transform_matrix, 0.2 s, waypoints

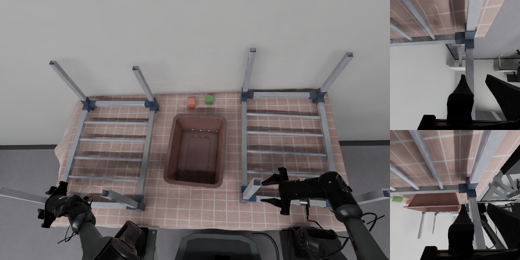R 143 -163 132, 6 70 -71, -99 10 1, 49. L 111 583 171, 16 85 -51, -98 18 0, 49. Camera 5 -2 941, 42 9 -90, 0 -100 -9
right matrix: -0.079 -0.995 0.061 0.143 -0.710 0.099 0.697 -0.163 -0.699 0.012 -0.715 0.132; gripper: 0.049
left matrix: -0.097 -0.983 0.156 0.111 -0.499 0.183 0.847 0.583 -0.861 0.004 -0.509 0.171; gripper: 0.049

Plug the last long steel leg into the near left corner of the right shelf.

right matrix: -0.060 -0.996 0.060 0.141 -0.714 0.085 0.694 -0.165 -0.697 -0.001 -0.717 0.136; gripper: 0.050
left matrix: -0.096 -0.983 0.156 0.112 -0.500 0.183 0.847 0.583 -0.861 0.003 -0.509 0.171; gripper: 0.050
